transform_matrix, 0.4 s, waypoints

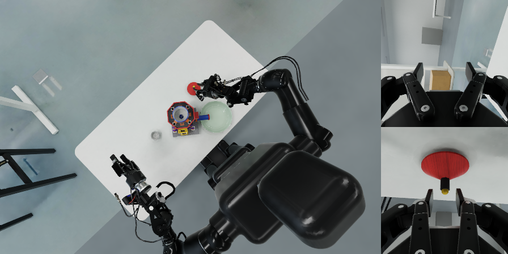R 504 -174 71, 69 18 -70, -26 97 0, 36. L 471 356 307, 98 0 -18, -17 -14 -97, 70. Camera 274 85 1173, 8 -6 -99, -69 -73 -1
right matrix: -0.675 -0.259 0.691 0.504 -0.185 0.966 0.182 -0.174 -0.715 -0.005 -0.700 0.071; gripper: 0.036
left matrix: 0.025 -0.175 0.984 0.471 -0.990 -0.138 0.001 0.356 0.136 -0.975 -0.177 0.307; gripper: 0.070

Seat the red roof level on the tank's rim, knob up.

right matrix: -0.676 -0.259 0.690 0.503 -0.183 0.966 0.183 -0.173 -0.713 -0.002 -0.701 0.070; gripper: 0.037
left matrix: 0.034 -0.176 0.984 0.473 -0.984 -0.176 0.003 0.357 0.173 -0.968 -0.179 0.312; gripper: 0.071
